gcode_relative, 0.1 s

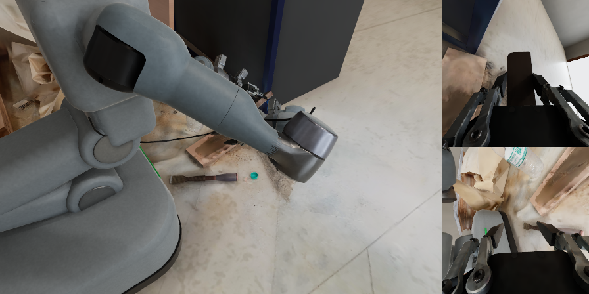R 297 -35 212, -46 68 -57, 57 -27 -77, 73. L 563 50 212, 75 -34 -57, 18 -72 67, 49. Camera -120 -661 993, 38 56 -74, 83 -56 0

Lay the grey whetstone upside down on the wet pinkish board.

T1 G91 G1 X-2.0 Y-0.3 Z-5.6 A-0.7 B-1.6 C3.3 S73.0
T2 G91 G1 X5.7 Y2.2 Z-7.0 A2.2 B0.8 C0.0 S5.4
